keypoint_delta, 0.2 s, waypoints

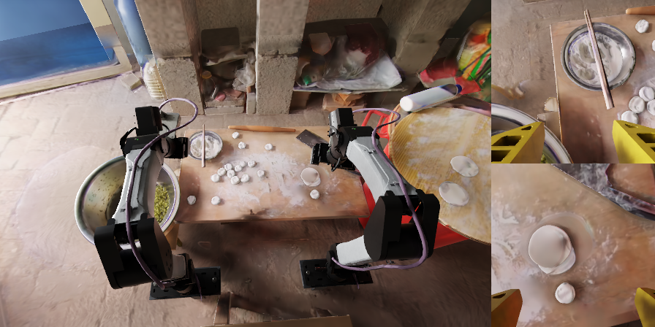R 273 708 464, 9 94 34, 98 -2 -21, 78. L -229 648 490, 5 78 63, 100 0 -8, 48. Camera 852, -1 84 54, 100 1 0

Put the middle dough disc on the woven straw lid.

R482583516473492503487496537 L500500500505502498496502499
